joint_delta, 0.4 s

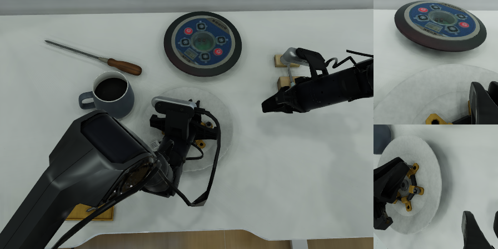R joints -4 136 -65 73 42 -81, 389 -184 88, 16 64 -76, 27 -76 -59, 26. L joints -46 151 -66 -29 -61 -2, 406 -16 67, 86 -35 -38, -32 -94 15, 12. Camera 8 34 863, 41 -4 -91, -5 -100 2

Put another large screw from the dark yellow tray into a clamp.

R500500500500500500501 L496515491498491496492
